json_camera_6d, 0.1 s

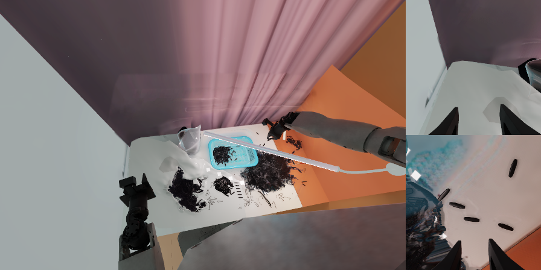R 442 12 953, -19 45 87, 60 -65 47, 26. L -256 173 576, -32 -55 77, 94 -29 18, 39. Base. Head -26 58. Camera 914, 1 -52 -85
{"right": {"position": [0.442, 0.012, 0.953], "rotation": [-0.780, -0.609, 0.145, 0.596, -0.651, 0.470], "gripper": 0.026}, "left": {"position": [-0.256, 0.173, 0.576], "rotation": [-0.122, -0.783, -0.609, 0.940, -0.288, 0.182], "gripper": 0.039}, "base": [0.000, 0.000, 0.000], "head": [-0.454, 1.006]}

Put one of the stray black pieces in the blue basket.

{"right": {"position": [0.454, 0.015, 0.958], "rotation": [-0.877, -0.475, 0.070, 0.437, -0.730, 0.526], "gripper": 0.025}, "left": {"position": [-0.256, 0.173, 0.576], "rotation": [-0.122, -0.783, -0.610, 0.940, -0.288, 0.183], "gripper": 0.040}, "base": [0.000, 0.000, 0.000], "head": [-0.454, 1.007]}
